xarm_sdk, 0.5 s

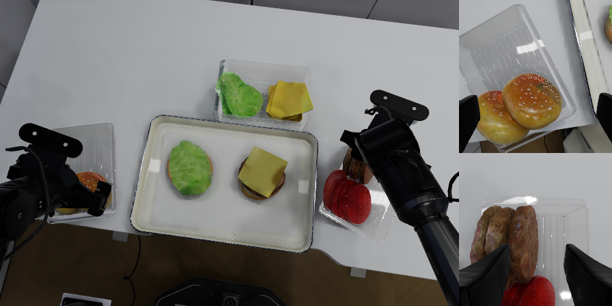R 383 -231 121, 28 -33 -90, -38 -90 21, 46. L 248 299 157, 39 5 -92, -18 -98 -13, 99. Camera 142 17 755, 30 5 -95, 15 -99 0
right.set_servo_cartesian([382.8, -231.2, 120.6, 166.9, -22.2, -18.1])
right.set_gripper_position(389)
left.set_servo_cartesian([248.5, 299.0, 157.0, -171.7, -22.0, -13.3])
left.set_gripper_position(846)

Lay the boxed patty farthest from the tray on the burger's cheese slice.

right.set_servo_cartesian([382.8, -231.2, 120.6, 167.0, -22.1, -18.1])
right.set_gripper_position(377)
left.set_servo_cartesian([226.7, 313.6, 152.7, -169.7, -19.8, -13.9])
left.set_gripper_position(850)
